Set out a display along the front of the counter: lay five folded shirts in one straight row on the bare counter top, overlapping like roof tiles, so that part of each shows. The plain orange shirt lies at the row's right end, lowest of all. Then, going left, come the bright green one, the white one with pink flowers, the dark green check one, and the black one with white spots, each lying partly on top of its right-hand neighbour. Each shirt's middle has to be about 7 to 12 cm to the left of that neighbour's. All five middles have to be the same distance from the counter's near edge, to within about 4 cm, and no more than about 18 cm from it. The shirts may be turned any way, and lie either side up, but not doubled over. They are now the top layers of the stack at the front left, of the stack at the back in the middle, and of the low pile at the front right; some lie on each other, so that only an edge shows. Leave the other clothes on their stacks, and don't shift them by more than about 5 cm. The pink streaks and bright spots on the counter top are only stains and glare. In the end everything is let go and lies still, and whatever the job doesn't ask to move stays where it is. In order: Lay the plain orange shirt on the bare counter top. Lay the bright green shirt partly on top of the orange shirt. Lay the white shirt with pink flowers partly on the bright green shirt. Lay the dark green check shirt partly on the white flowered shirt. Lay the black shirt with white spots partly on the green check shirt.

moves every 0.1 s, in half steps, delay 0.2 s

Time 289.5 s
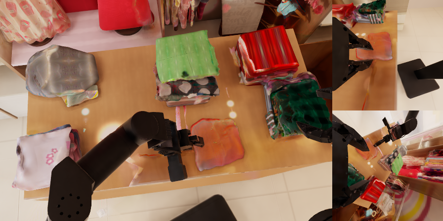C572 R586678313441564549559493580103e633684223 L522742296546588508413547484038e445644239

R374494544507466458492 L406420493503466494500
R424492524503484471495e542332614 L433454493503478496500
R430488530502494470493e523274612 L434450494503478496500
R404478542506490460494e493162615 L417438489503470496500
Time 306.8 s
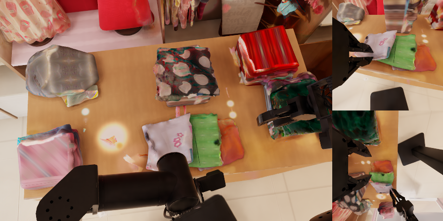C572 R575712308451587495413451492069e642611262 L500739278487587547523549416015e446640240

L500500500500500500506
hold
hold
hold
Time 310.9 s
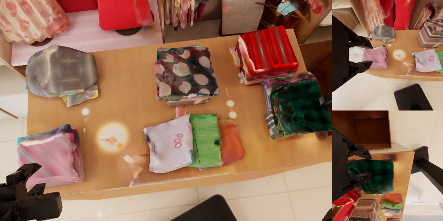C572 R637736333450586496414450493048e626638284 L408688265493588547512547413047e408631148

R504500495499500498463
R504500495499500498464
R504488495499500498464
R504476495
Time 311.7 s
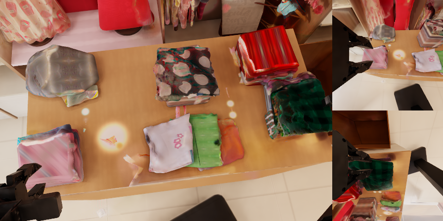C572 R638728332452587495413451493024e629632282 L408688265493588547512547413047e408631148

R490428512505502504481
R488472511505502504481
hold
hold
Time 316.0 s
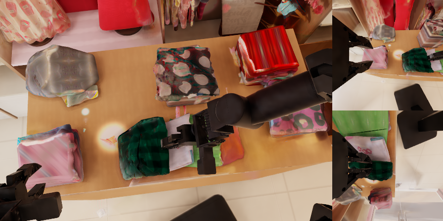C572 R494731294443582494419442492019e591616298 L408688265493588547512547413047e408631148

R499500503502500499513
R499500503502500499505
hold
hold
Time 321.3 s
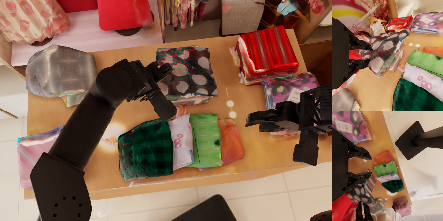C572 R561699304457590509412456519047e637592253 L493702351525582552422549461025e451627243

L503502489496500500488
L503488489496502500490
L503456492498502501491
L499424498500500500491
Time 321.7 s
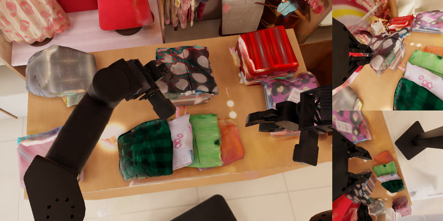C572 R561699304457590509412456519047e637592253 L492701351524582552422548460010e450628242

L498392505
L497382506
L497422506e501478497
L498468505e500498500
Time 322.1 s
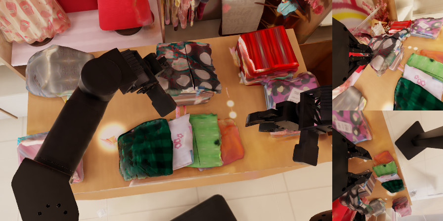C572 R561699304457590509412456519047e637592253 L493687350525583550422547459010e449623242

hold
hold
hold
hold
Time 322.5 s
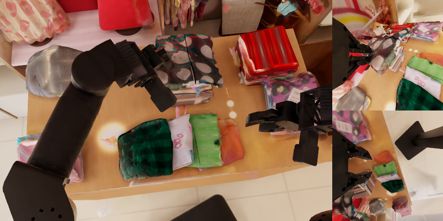C572 R561699304457590509412456519047e637592253 L493681350525582551422548460010e449621241

hold
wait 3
L487478493503490496491
L475456486507482492491
L454442472510470488491
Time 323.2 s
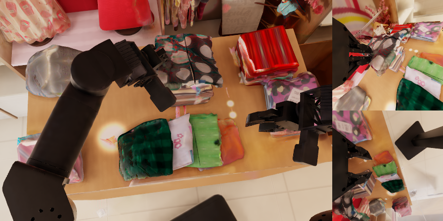C572 R561699304457590509412456519047e637592253 L492680350524582551423548459010e447620240

L437444461510458485491
L441466457509452491491
L451486458505450497491
L460502458502452499491
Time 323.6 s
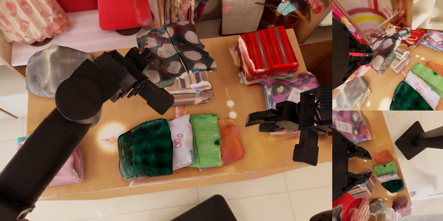C572 R561699304457590509412456519047e637592253 L481670346515577562440557444010e433616230

L456508460502450499491
L453514459502450499491
L458516459500452500491
L462518459500452500491
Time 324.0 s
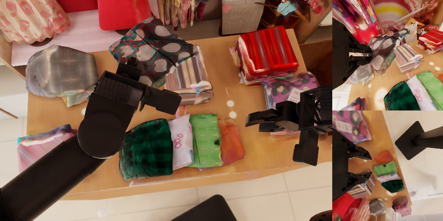C572 R561699304457590509412456519047e637592253 L470670338491575565467560427010e429615226

L465518460503450501491
L470522460503450501491
L474526459500452500491
L473538444500456500491
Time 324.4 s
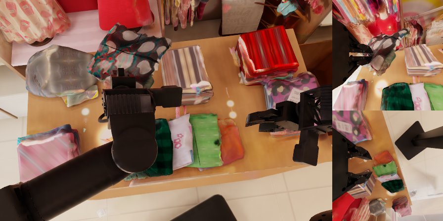C572 R561699304457590509412456519047e637592253 L459672330467574558498561421010e433615230

L467544429494466497491
L478532455501478502491
L476530433507470505491e561414504
L475552398507460505491e554440508
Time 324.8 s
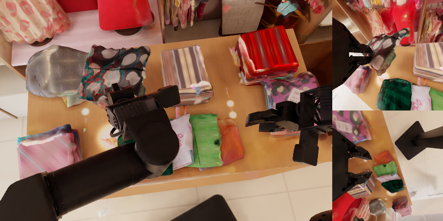C572 R561699304457590509412456519047e637592253 L453681320455577546519559421010e440614235

L482576367505458504491e540462506
L490590345502456504491e533464503
L504600337500462500491e522470500
L510604334498468501491e512482498
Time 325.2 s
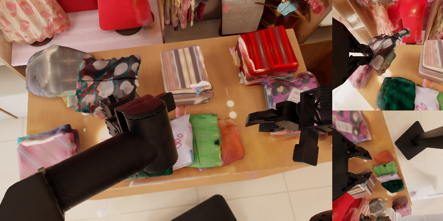C572 R561699304457590509412456519047e637592253 L449689313450576542526560424009e444608235

L507602338496472502491e502496499
L503602347495478503491
L498602377493486504491
L496596416489496501491
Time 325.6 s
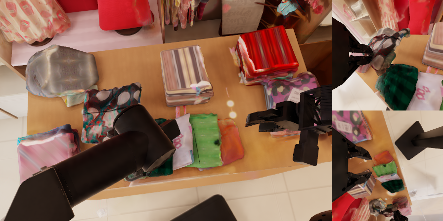C572 R561699304457590509412456519047e637592253 L453705292447578535536558427009e445607235

L504586448492502497491e476574510
L504582457492502497491e474584507
L508582464491500496491
L507576471494500497491
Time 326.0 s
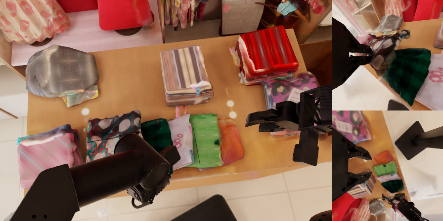C572 R561699304457590509412456519047e637592253 L453723277446579530539555426009e442616237

L502544483496500500524
L500516491496500502524e489536497
L501504497498500501520e487526493
L503508494498498496508
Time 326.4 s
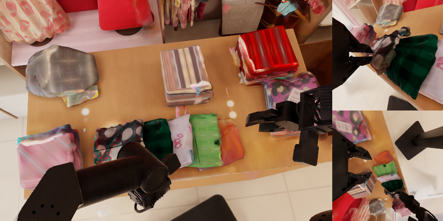C572 R561699304457590509412456519047e637592253 L454734273447580527539552424018e441626237

L500504496
L501502497
hold
hold
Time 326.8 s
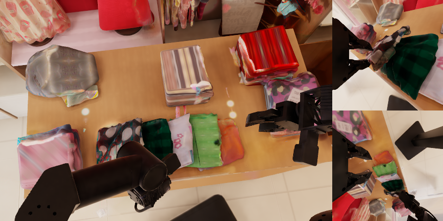C572 R561699304457590509412456519047e637592253 L454734273447581527540551424032e439628237

hold
L506486494500500500508
L512470493500500500508
L500438491502508495513
L486414487505514488510
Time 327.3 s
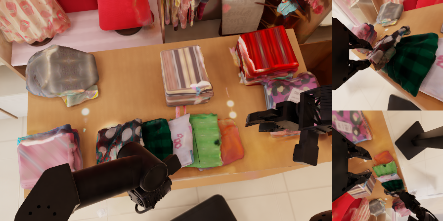C572 R561699304457590509412456519047e637592253 L455733271447581526540551424035e438627236

L451402481506518481507
L430402478507522474500
L411408481508524476500
L407416482508524480500e407436273
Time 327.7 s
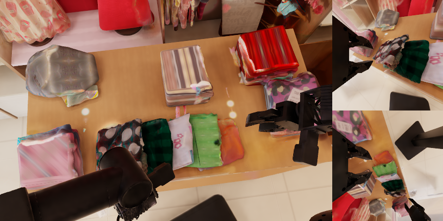C572 R561699304457590509412456519047e637592253 L450717267459585532534547419046e425619223

L392412480504532482500e441402230
L370388481504542482500e462424179
L362374469503552480500e478498154
L357364456501560481500e494598164
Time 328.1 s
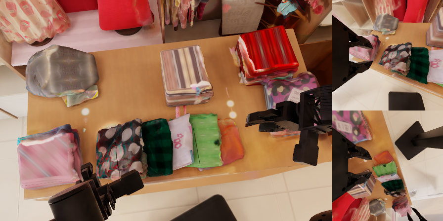C572 R561699304457590509412456519047e637592253 L435708268472588539533547418047e410616194

L394394445496554488500e502616239
L424432438493546499500e508610322
L459470452494530506500e509582402
L481480481498516505500e505548459
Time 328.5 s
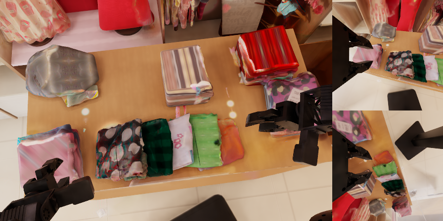C572 R561699304457590509412456519047e637592253 L419693267490588546524547415047e407616160

L494486501
L496492505
hold
hold
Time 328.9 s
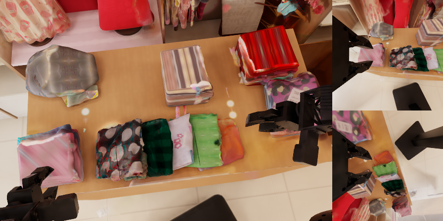C572 R561699304457590509412456519047e637592253 L415690263492589545514546412047e408625149

hold
hold
hold
hold
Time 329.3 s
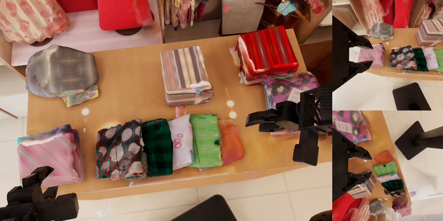C572 R561699304457590509412456519047e637592253 L415690263493589545514546412047e408624149

hold
hold
hold
hold
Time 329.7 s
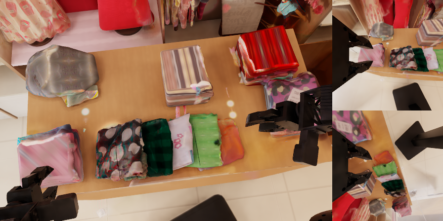C572 R561699304457590509412456519047e637592253 L415690263492589545514546412047e408624149

hold
hold
hold
hold
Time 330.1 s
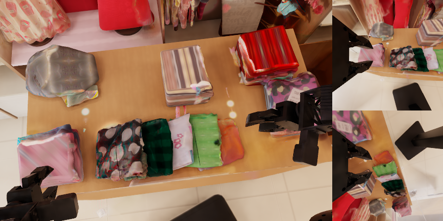C572 R561699304457590509412456519047e637592253 L415690263492589545514546412047e408624149

done
